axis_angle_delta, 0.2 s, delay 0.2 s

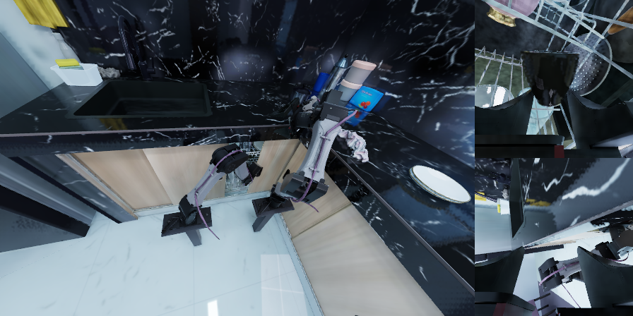R 199 -189 35, 81 44 -38, -14 -49 -86, 86. L 337 -67 -334, 95 20 -23, -28 85 -45, 54. Camera -260 122 335, 65 -23 -72, -22 -97 11

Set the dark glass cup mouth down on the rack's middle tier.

right position: 0.0 0.0 0.0; gripper: 8.7
left position: 2.7 1.1 0.5; rotation: -0.38 -0.65 0.66 14.3; gripper: 1.3
